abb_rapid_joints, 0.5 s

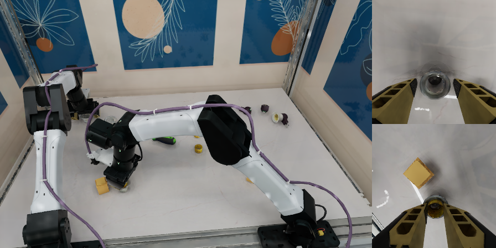R joints 67 137 116 -54 1 1, 212 177 41, 11 23 -97, 91 -41 0, 26. L joints 6 150 135 -56 1 1, 574 362 23, 32 3 -95, 10 -100 0, 67. Camera -297 19 676, 77 -7 -64, -9 -100 0
T_ROB_R: MoveAbsJ [66.7,137.3,116.3,-53.8,0.6,1.1], vmax, fine, tool0;
T_ROB_R: g_MoveTo 26.0;
T_ROB_L: MoveAbsJ [5.9,150.0,134.7,-56.0,0.6,1.0], vmax, fine, tool0;
T_ROB_L: g_MoveTo 67.5;

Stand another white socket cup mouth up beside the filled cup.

T_ROB_R: MoveAbsJ [66.7,136.3,116.2,-53.8,0.5,1.1], vmax, fine, tool0;
T_ROB_R: g_MoveTo 41.0;
T_ROB_L: MoveAbsJ [6.0,149.1,135.2,-56.4,0.6,1.1], vmax, fine, tool0;
T_ROB_L: g_MoveTo 42.7;
